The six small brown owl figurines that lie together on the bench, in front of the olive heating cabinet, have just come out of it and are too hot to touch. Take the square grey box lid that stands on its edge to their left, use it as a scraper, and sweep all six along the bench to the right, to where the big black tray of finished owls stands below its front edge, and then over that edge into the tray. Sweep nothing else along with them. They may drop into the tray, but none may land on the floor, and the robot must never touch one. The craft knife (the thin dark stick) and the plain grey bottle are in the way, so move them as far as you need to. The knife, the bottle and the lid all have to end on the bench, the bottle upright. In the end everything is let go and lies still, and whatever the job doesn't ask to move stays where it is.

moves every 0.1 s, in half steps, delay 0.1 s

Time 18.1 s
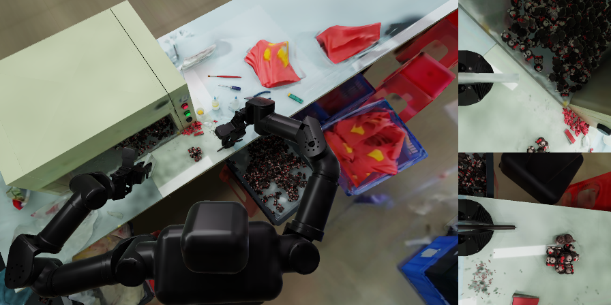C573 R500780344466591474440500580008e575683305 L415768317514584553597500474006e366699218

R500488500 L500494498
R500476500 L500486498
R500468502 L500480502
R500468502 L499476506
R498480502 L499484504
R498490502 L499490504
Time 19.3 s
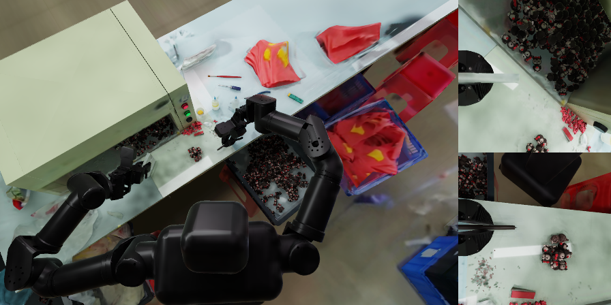C573 R500774344466591474440500580008e576681305 L415764317514584553597500474006e366699217

hold
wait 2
R515500532502514500493e509506498
R563498609504550501493e528518492
R635500681504590501493e548534486
R703504696502608500493e558540480
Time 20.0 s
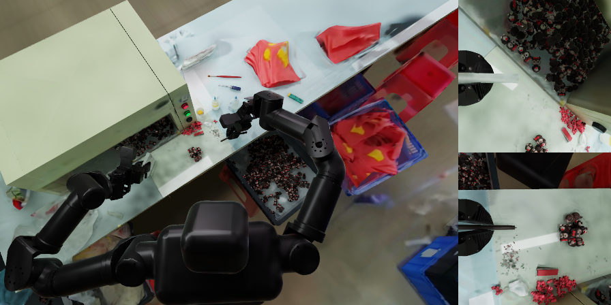C573 R513773364460591489471499596008e580683303 L415764317514584553597500474006e366699217

R720510651498600502493e552536479
R663510585498568502493e535524483
R569506530500528500493e514512493
R507502506
R496502501
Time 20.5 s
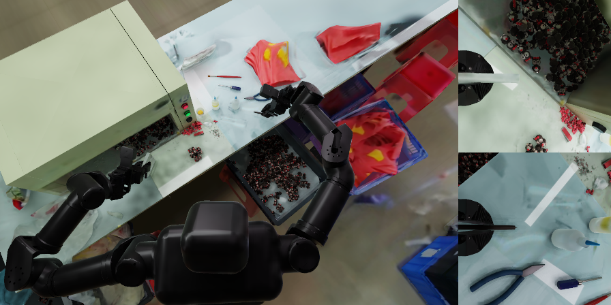C573 R545774385458590509521500598008e589689300 L415764317514584553597500474006e366699218

R500504500
hold
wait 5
R500510500 L512500503500492500495
R500520500 L524500503500484500495
R500526500 L531504499498484500495
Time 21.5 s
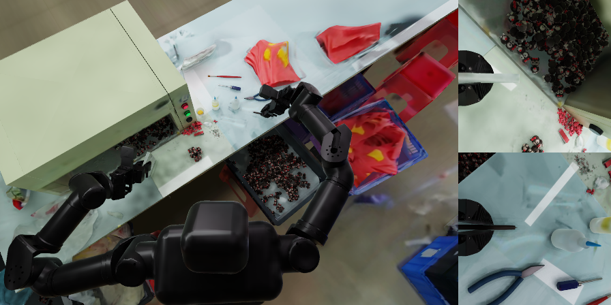C573 R545777384459591509521500598008e588690300 L417764318511583554598500480006e366698219

R500522500 L527506498498484500495
R502512500500500500533 L527506500500484500495
R502502500500500500533 L529506498500484500495
R500500500500500500527 L531506497498482502495
R500500500500500500510 L530506496498484502495
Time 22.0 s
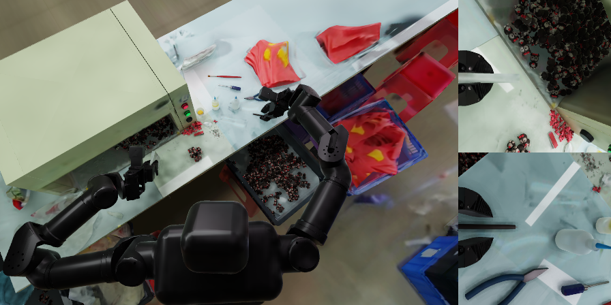C573 R545780384459591509521500598037e587692301 L424764318501583555600500497006e365695227

L530506496498486500495
L527506498498482500495
L530506496498482500495
L530508496498486500495
R500490500 L528508496498484502495
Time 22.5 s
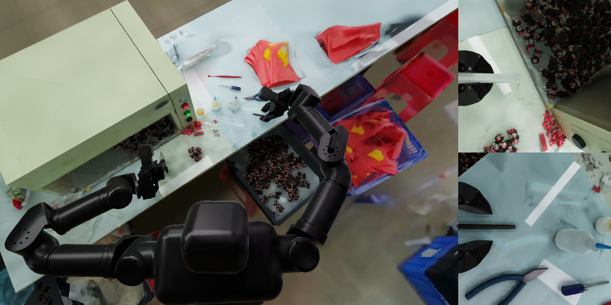C573 R545780384459591509521500598038e588691301 L431764319493583555599499513006e366690240

R500482500 L528506496498482502495
R502476500 L532506495498484500495
R504478501 L528506496498484500495
R504480499 L528506496498484500495
R507480497 L529506498500484502495
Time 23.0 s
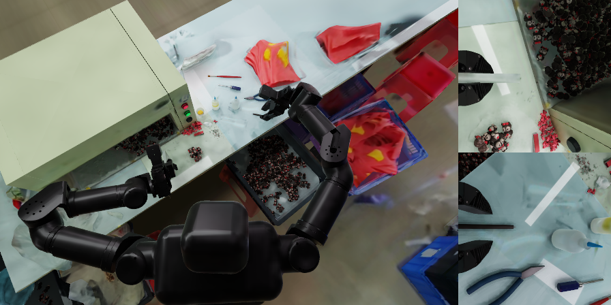C573 R545775384459591509521500598038e588689300 L437764319484584553596499530006e372687257

R509478498 L531506499498484502495
R508480500 L529504498498484500495
R511482498 L527504500500482500495e551486573
R515484495 L529504500500482500495e560480577
R517484496 L526502502500482502495
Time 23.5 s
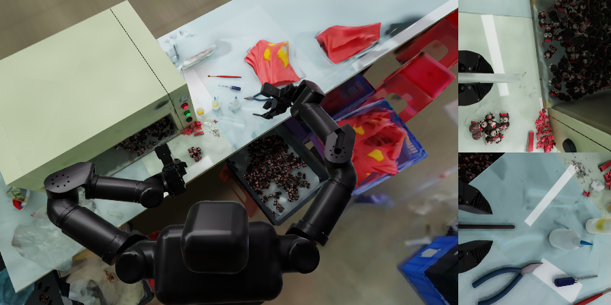C573 R547770384459591509521500598038e591686299 L446765319475584548588500547006e386685278

R515484495 L524502501500484502495
R517482496 L526502504500484502495
R522480495 L525502506502482500495
R522482495 L525502508502484500495
R518484494 L523506509500492502495
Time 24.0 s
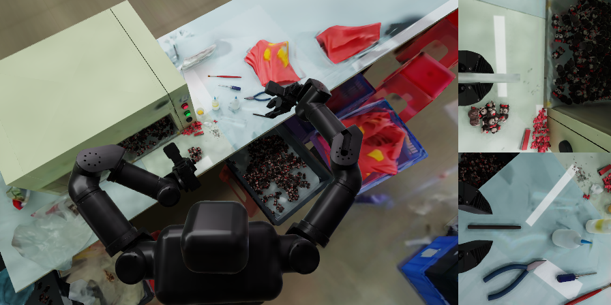C573 R551766383459591509521500598038e594684297 L451766320468584544581500559006e401680291

R515488495 L524504514e544484522
R515488497 L524508512e543482518
R515488495 L525504518
R513488497 L521506515
R511490496 L522506511
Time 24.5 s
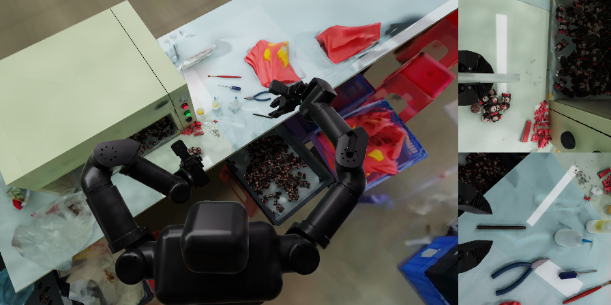C573 R554763382459591509521500598038e596682296 L457767323467584544580500560006e412677296

R511492496 L526504510e540480513
R511492496 L529502509e544474512
R511492496 L531494515502504500495
R511492496 L527498514
R511492496 L528500513
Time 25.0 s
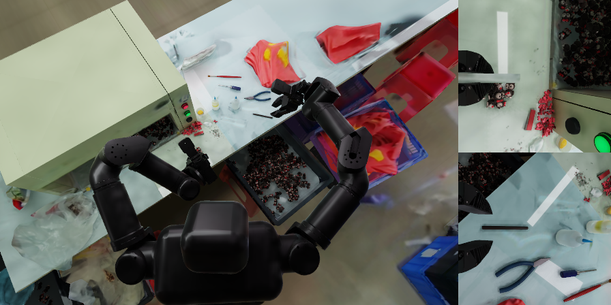C573 R556761382459591509521500598038e597681295 L464767326468584544581500559006e419675298

R511492498 L527502508e533490508
R509494498 L523502507500502500495e530488505
R508496500 L526496514
R506498499 L524498514
R504500499 L528500513
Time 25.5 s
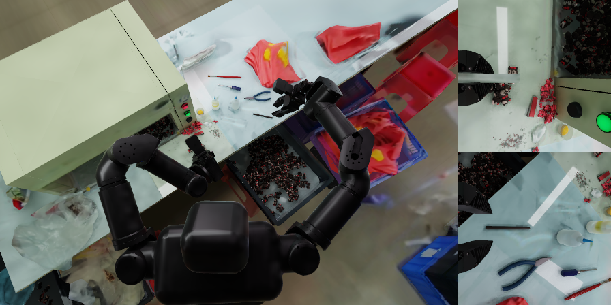C573 R557760381459591509521500598038e598681294 L471767329469584545582500558006e425675300

R504500499 L526502510500502500495
R504500499 L526502510
L526502510
L523502509500502502495
L523504509
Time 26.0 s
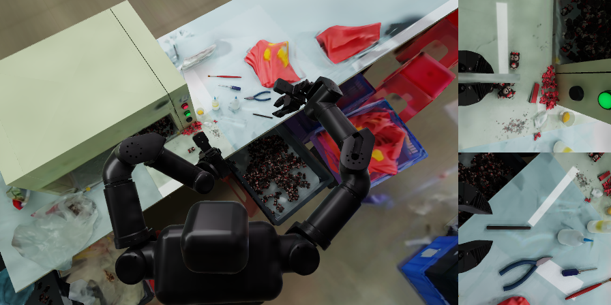C573 R557760381459591509521500598038e598681294 L477767332469584546583500556006e430676301

L524502512498502500495
L526502514
L526502514
L528502513500502500495
L526502512
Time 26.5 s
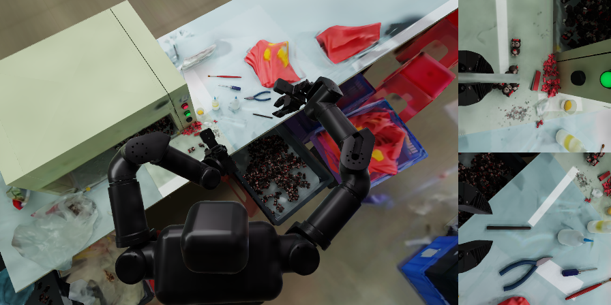C573 R557760381459591509521500598038e598681294 L483767336470584546584500555006e433677301

L522502511500502500495
L522502511500504500495e507516504
L524502514e507518504
L524504514500504500495
L525502516
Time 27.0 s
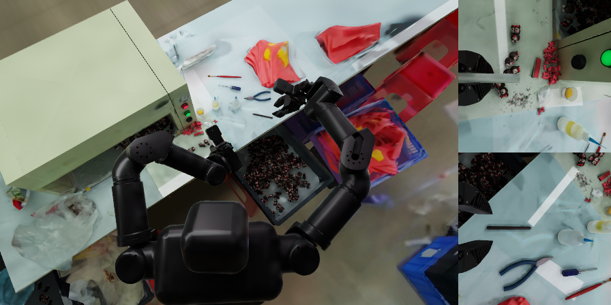C573 R557760381459591509521500598038e598681294 L489767339471584546585500553006e437679302

L527502516500504500495
L527502516
L522502513500504500495
L522502513500506500495
L524502514500508500495
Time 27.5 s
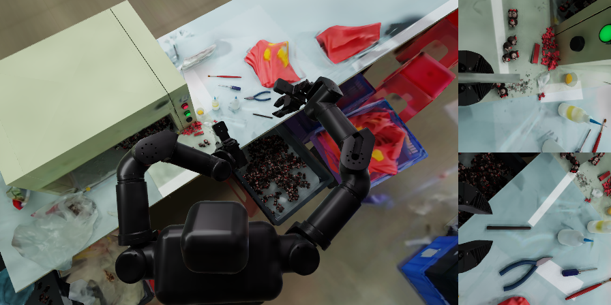C573 R557760381459591509521500598038e598681294 L495767343473584548587500549006e440680302

L526502514500508500495e504516501
L525502516500508500495e504518501
L523504516498508500495
L525502516500508500495
L525502516500508500495
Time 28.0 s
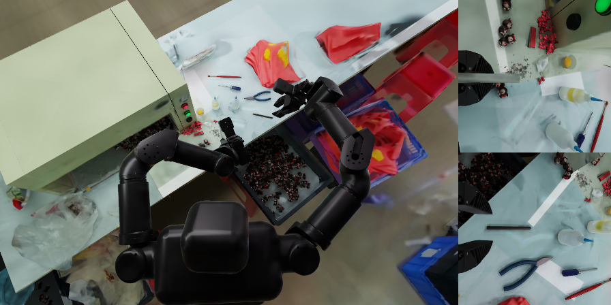C573 R557760381459591509521500598038e598681294 L501767348477584550591500542006e441682302

L522502513500506500495
L522502513500510500495
L526502512500516500495e498514502
L526500514500516500495e496516501
L521504515498514500495
